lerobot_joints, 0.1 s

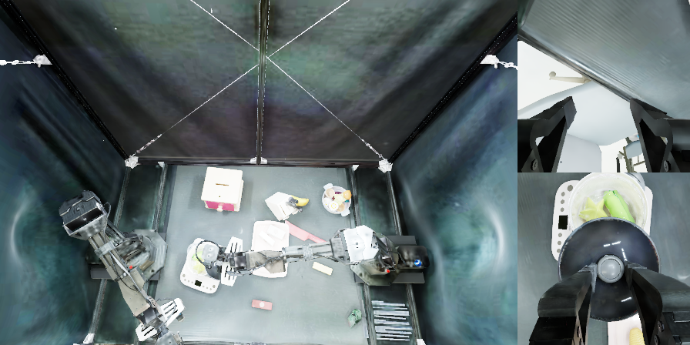R joints 6 29 -22 -12 51 24, -42 132 155, 10 52 -84, 98 -19 0, 26. L joints -53 -18 40 1 46 -2, -245 279 132, -28 -21 -94, 61 -80 0, 55. Camera -203 10 1244, 43 -1 -90, 1 -100 1
{"right_j1.pos": 6.4, "right_j2.pos": 28.6, "right_j3.pos": -21.5, "right_j4.pos": -12.5, "right_j5.pos": 51.5, "right_j6.pos": 23.5, "right_grip.pos": 38, "left_j1.pos": -53.3, "left_j2.pos": -17.8, "left_j3.pos": 39.7, "left_j4.pos": 1.1, "left_j5.pos": 46.3, "left_j6.pos": -1.7, "left_grip.pos": 79}

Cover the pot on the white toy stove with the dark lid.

{"right_j1.pos": 5.7, "right_j2.pos": 30.5, "right_j3.pos": -24.6, "right_j4.pos": -11.7, "right_j5.pos": 50.8, "right_j6.pos": 20.9, "right_grip.pos": 0, "left_j1.pos": -53.3, "left_j2.pos": -17.8, "left_j3.pos": 39.7, "left_j4.pos": 1.1, "left_j5.pos": 46.3, "left_j6.pos": -1.7, "left_grip.pos": 80}
